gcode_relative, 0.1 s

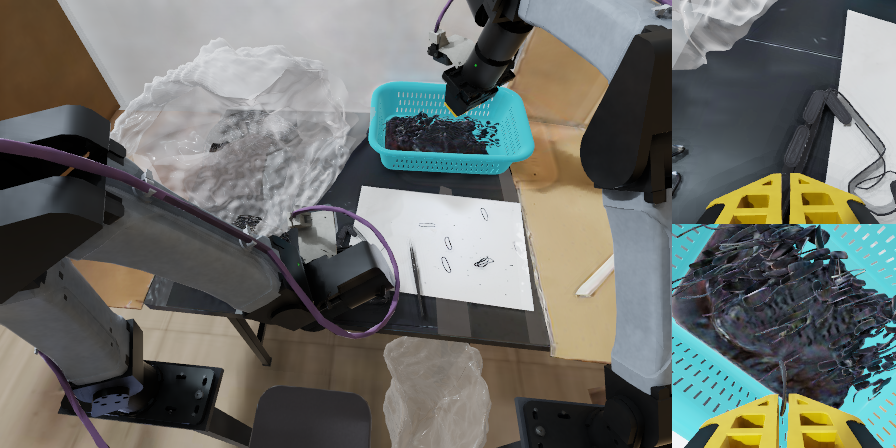R 492 -140 117, 23 16 -96, 62 -78 2, 1. L 228 67 22, 77 1 -64, 14 -98 16, 0. Camera -83 -2 561, 57 10 -82, 10 -99 -5

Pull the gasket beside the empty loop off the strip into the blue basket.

T1 G91 G1 X2.9 Y-3.5 Z-7.7 A-0.2 B0.0 C0.0 S0.0
